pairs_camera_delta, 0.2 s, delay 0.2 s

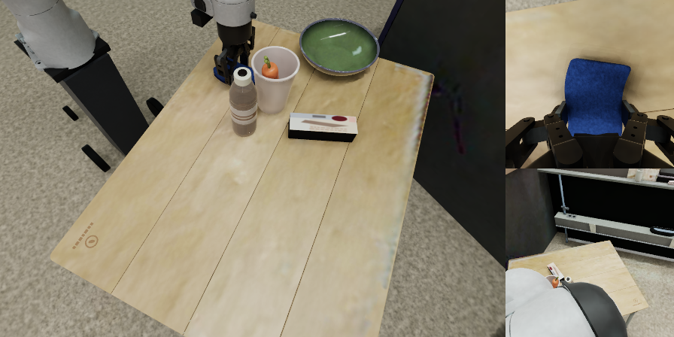R -40 -250 705, -1 46 89, 53 -76 39, 60. Camera 542, 0 -45 -89

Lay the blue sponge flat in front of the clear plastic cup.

position x=+1 y=+3 z=+6 rotation rx=+0.2 ry=-0.1 rz=+0.1 grip=-39
